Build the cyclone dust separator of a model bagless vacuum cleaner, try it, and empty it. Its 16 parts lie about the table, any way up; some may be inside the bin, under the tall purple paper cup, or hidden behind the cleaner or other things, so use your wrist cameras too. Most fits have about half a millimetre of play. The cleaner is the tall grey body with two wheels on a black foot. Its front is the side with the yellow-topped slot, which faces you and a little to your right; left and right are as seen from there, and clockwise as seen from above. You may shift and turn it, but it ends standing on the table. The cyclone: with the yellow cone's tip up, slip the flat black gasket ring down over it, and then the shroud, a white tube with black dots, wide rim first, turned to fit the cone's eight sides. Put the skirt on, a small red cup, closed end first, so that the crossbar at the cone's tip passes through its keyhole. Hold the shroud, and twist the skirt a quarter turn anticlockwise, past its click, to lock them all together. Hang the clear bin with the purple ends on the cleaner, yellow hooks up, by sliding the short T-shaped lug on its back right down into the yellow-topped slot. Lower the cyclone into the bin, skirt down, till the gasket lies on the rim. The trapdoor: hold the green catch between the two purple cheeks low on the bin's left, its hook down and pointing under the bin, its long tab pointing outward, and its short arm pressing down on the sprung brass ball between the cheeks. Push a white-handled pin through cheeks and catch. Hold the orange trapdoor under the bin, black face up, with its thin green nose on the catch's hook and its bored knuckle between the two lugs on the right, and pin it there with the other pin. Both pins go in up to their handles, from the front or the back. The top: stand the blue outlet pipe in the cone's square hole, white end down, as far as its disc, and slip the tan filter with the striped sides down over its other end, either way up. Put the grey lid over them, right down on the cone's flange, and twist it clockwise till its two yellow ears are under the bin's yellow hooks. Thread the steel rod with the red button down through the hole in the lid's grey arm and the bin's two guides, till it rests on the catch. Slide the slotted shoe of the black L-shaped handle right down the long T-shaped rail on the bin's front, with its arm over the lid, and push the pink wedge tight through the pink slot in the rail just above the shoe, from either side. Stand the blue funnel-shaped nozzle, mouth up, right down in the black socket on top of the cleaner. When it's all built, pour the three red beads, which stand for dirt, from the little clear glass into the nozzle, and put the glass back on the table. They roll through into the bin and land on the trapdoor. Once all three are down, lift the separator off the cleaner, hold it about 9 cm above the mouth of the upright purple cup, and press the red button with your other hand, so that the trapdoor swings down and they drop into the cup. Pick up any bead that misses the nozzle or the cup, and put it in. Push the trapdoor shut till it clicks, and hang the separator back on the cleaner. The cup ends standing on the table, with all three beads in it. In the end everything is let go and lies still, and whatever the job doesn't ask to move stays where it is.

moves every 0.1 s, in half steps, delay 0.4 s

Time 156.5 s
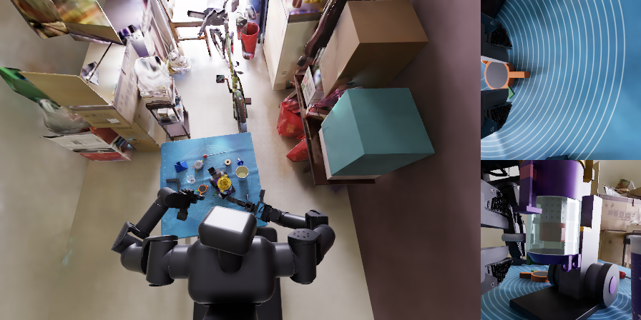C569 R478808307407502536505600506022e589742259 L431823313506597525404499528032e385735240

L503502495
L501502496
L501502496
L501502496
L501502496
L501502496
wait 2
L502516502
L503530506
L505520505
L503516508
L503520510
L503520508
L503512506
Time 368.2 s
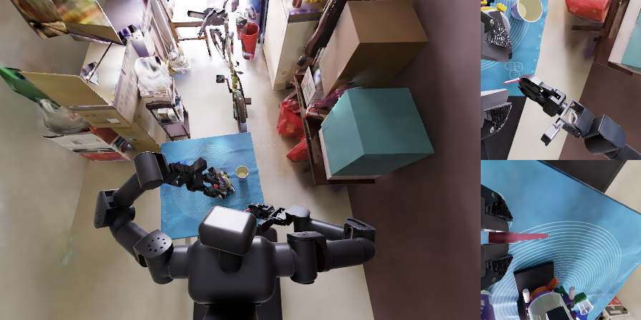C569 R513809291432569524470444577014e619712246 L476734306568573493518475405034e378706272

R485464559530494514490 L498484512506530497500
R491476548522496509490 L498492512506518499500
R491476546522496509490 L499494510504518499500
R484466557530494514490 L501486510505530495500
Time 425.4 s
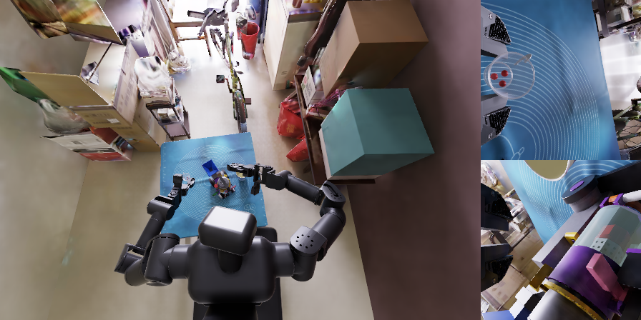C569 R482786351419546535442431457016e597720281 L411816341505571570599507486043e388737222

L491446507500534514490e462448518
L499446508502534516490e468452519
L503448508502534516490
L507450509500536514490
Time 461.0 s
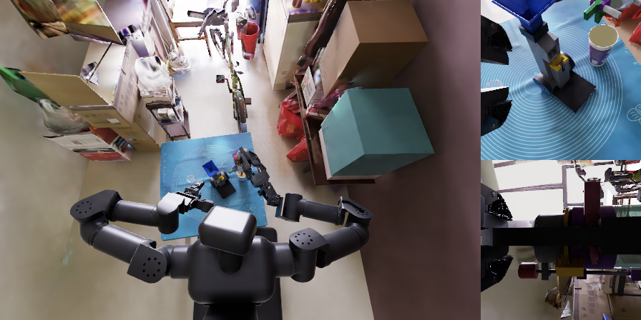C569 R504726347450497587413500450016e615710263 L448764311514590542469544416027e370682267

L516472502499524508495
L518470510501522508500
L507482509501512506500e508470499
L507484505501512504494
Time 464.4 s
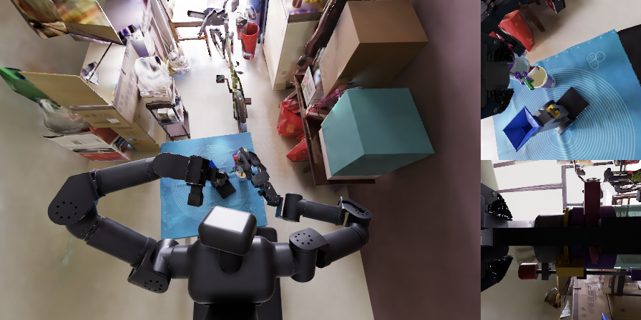C569 R504726346450497587413500450016e615709263 L478722317526595518406520526000e387642275

L523484519504538501500e532518542
L523488521504538501500e533524544
L525490519504540499500
L523490521506538499500
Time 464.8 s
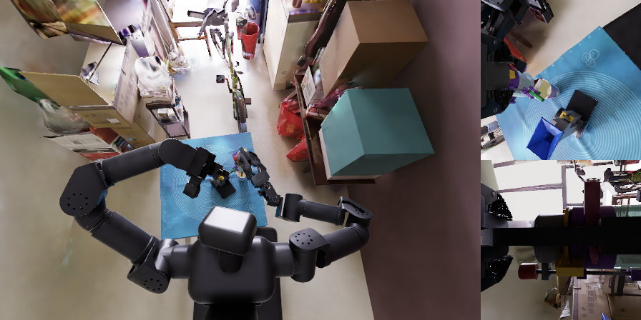C569 R504726346450497587413500450016e615709263 L482718320528595513416517552000e394641281

L521494521506538499500
L521498521506538499500
L520500523506538497500
L520502523506538497500
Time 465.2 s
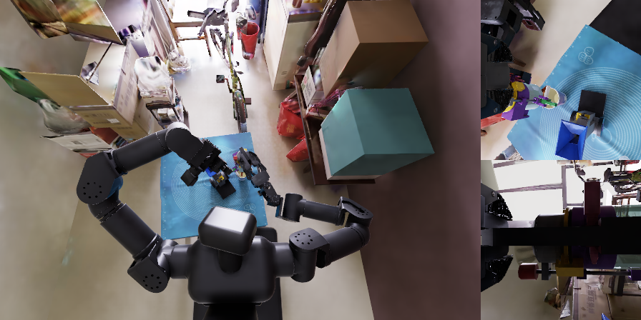C569 R504726346450497587413500450016e615709263 L486715324530595508435514574000e401645289

L520506523505538495500
L520508525505540495500
L511514531510542497500
L511518533510546497500
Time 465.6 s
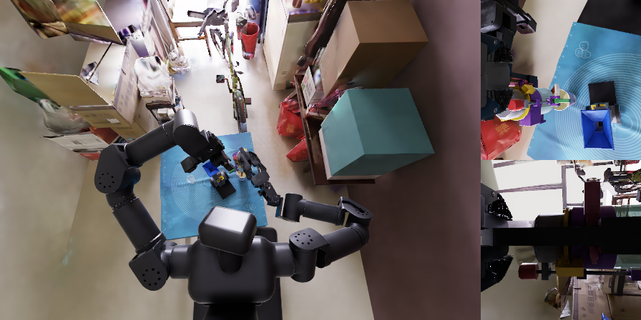C569 R504726346450497587413500450016e615709263 L489715328531595504458511590000e408653297

L509522535510548497500e480482485
L499526533510542499500e482478485
L488524526508526501500
L494516517504516499500
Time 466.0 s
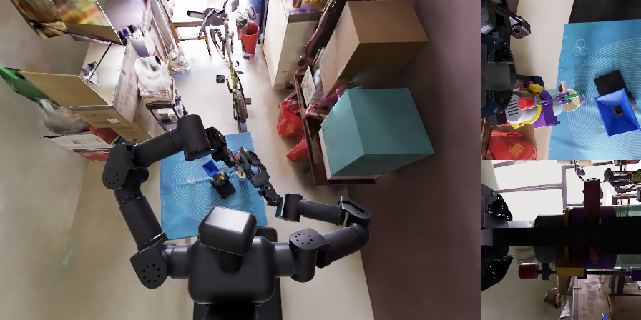C569 R504726346450497587413500450016e615709263 L492717333535594498481509598000e410658300

L498514512504514499500
L500512512504512499500
L498510510502508500500
L499510508500508498500
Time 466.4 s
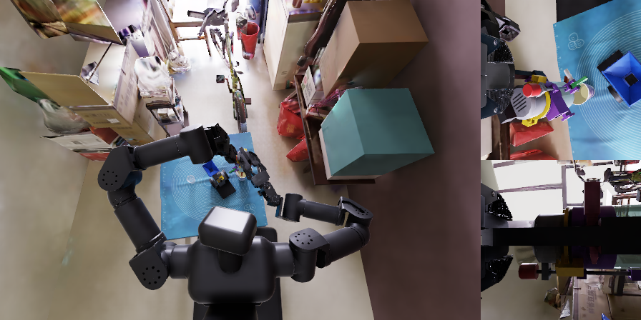C569 R504726346450497587413500450016e615709263 L493721338536593494506504600000e407656298

L499508508502508498500
L498510510502506500500
L499508508502506500500
L501506504
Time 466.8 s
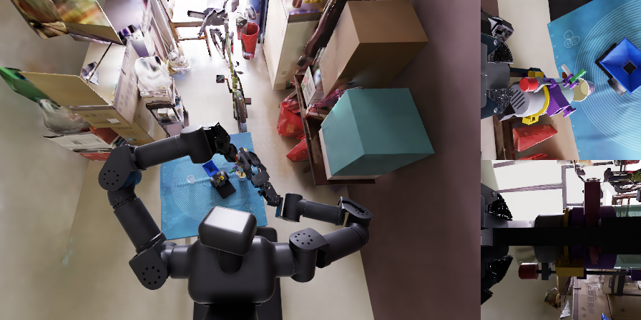C569 R504726346450497587413500450016e615709263 L493723340536593493515502599000e406657298

hold
hold
hold
L498510502
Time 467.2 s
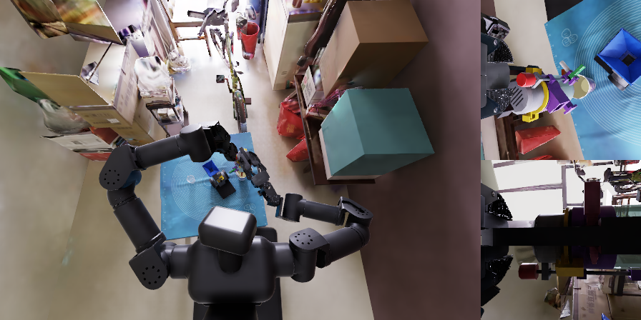C569 R504726346450497587413500450016e615709263 L493724341536593492519501598000e406658298

L498518502500502498500
L498522502
L498520502
L498512500
L498508500
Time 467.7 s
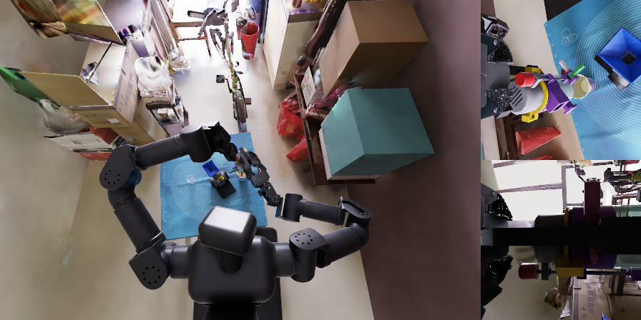C569 R504726346450497587413500450016e615709263 L493726342537593492520501598000e405659298

L500508502
L500510500
L500508500
L500508500
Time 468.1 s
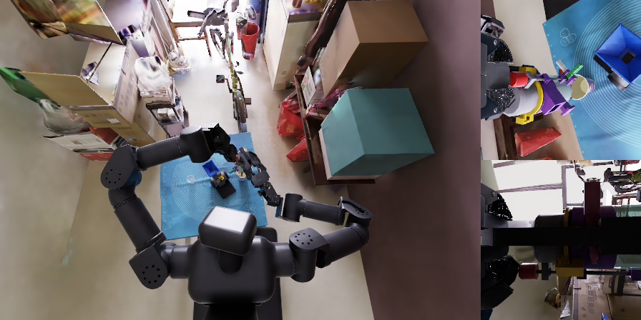C569 R504726346450497587413500450016e615709263 L493729342537592491520501598000e405661298

L500508500
L500510500
L498510500
L498508500
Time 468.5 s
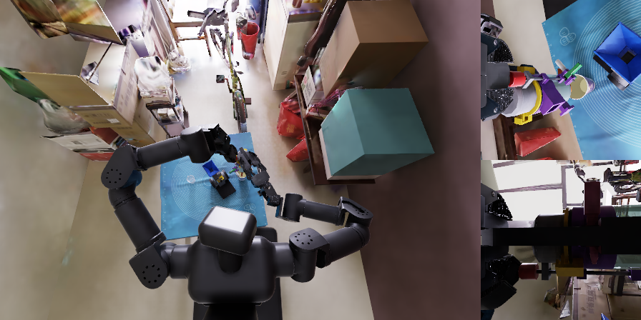C569 R504727346450497587413500450016e615709263 L493730342537592492520501598000e405661299

L498506500
L498506500
L498506498
L498506498
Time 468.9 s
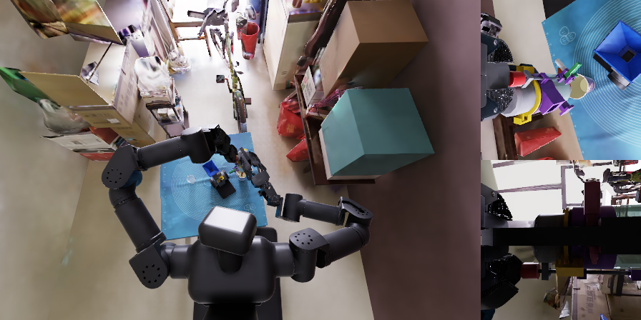C569 R504727346450498587413500450016e615709263 L493731342537592492520501598000e405662299

L498504500
L498504500
L498504498
L498504498
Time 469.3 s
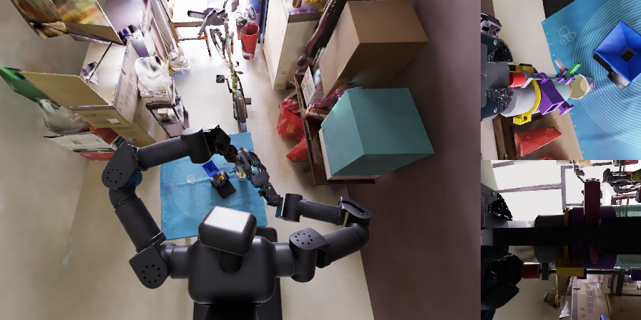C569 R504727346450498587413500450016e615709263 L493731342537592492520500598000e405662299

L498504500
L500504500
L500504500
L498504498
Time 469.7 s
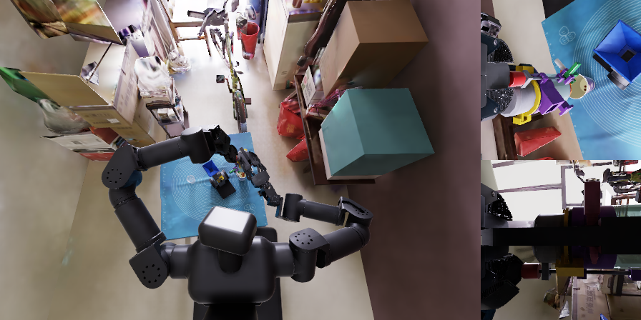C569 R504727346450498587413500450016e615709263 L493731342537592492520500598000e404662299

L498504498
hold
hold
hold
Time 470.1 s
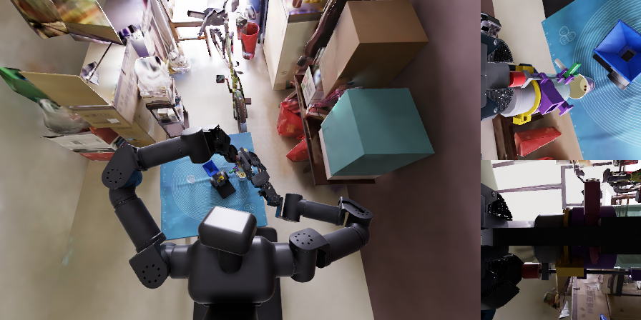C569 R504727346450498587413500450016e615709263 L493731342537592492520500598000e404662299

hold
hold
hold
hold
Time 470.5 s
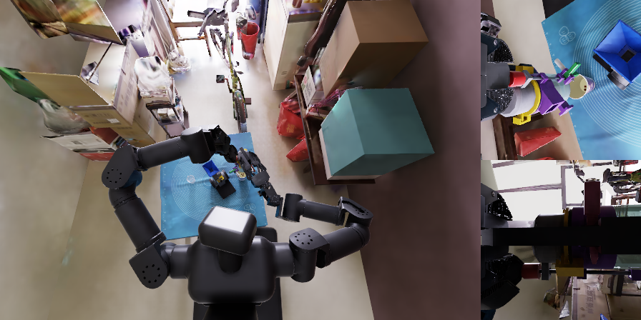C569 R504727346450498587413500450016e615709263 L493731342537592492520500598000e404662299

hold
hold
hold
hold
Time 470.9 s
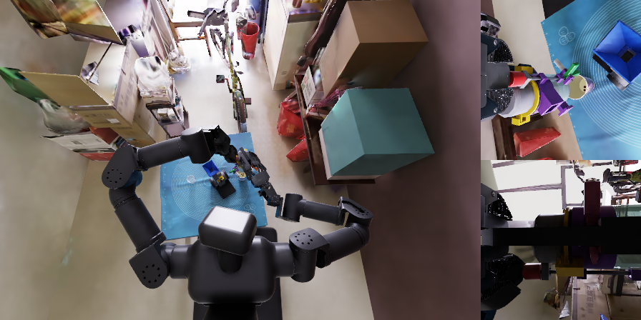C569 R504727346450498587413500450016e615709263 L493732342537592492520501598000e404662299

hold
hold
hold
hold
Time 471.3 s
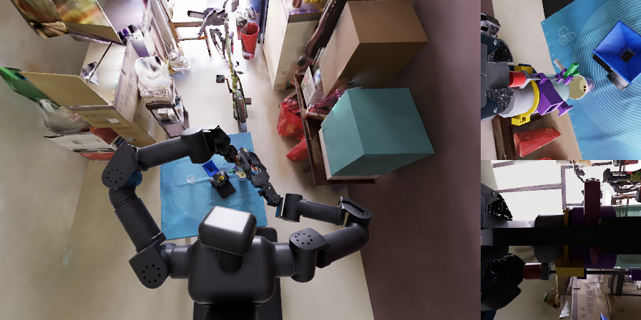C569 R504727346450498587413500450016e615709263 L493732342537592492520501598000e404662299

hold
hold
hold
hold
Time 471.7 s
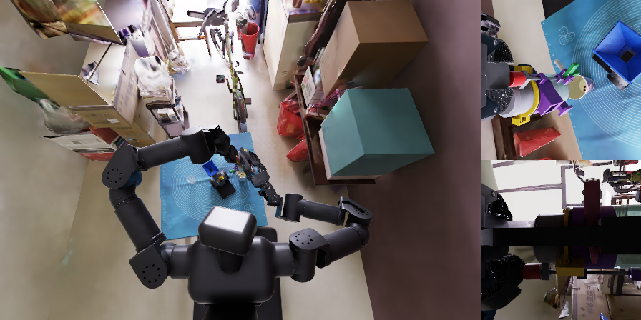C569 R504727346450498587413500450016e615709263 L493732342537592492520501598000e404662299

hold
hold
hold
hold
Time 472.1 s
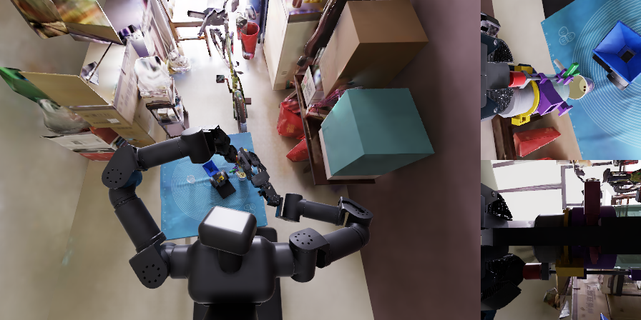C569 R504727346450498587413500450016e615709263 L493732342537592492520501598000e404662299

hold
hold
hold
hold
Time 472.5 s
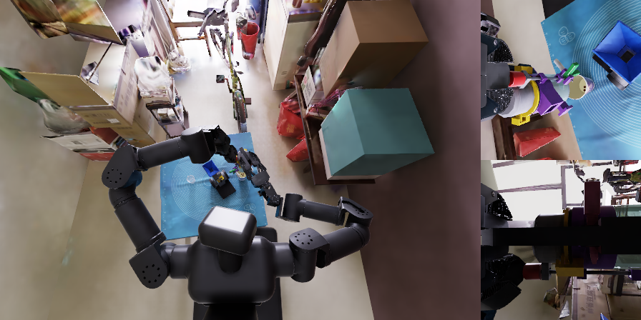C569 R504727346450498587413500450016e615709263 L493732342537592492520501598000e404662299

hold
hold
hold
hold
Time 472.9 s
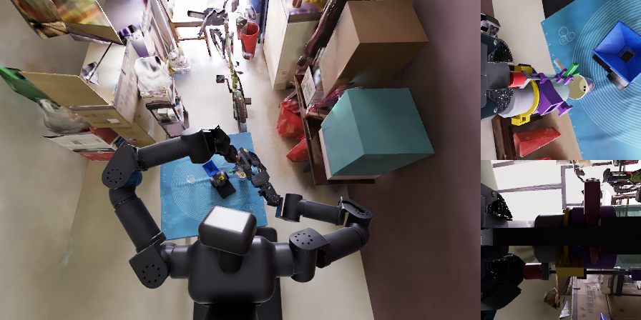C569 R504727346450498587413500450016e615709263 L493732342537592492520501598000e404662299

hold
hold
hold
hold
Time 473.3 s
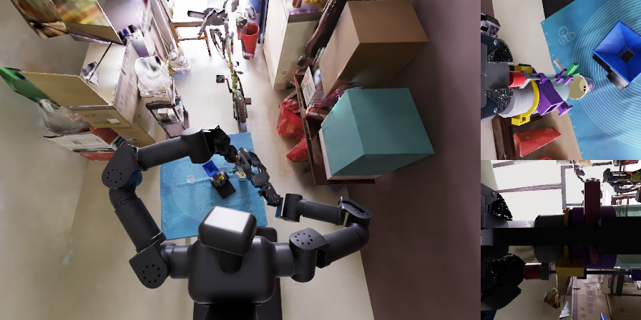C569 R504727346450498587413500450016e615709263 L493732342537592492520501598000e404662299

hold
hold
hold
hold
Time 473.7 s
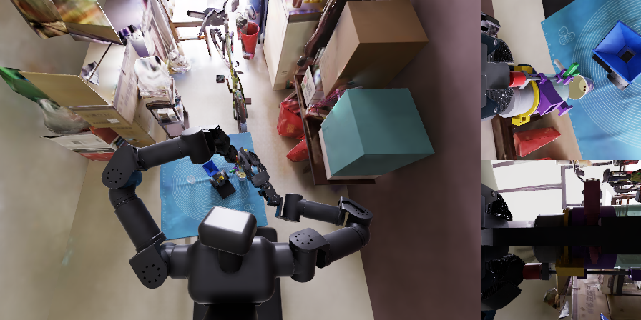C569 R504727346450497587413500450016e615709263 L493732342537592492520501598000e404662299

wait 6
L500484500
L500470500
L496458499498498498500
R502508500 L493454497495498497500
R521506481499484496490 L481450493493494493500
R543504461499470494490 L470448490491492491500
R551510464497474492490 L459444484486490488500
R538514470497478494490 L457442480484488486500
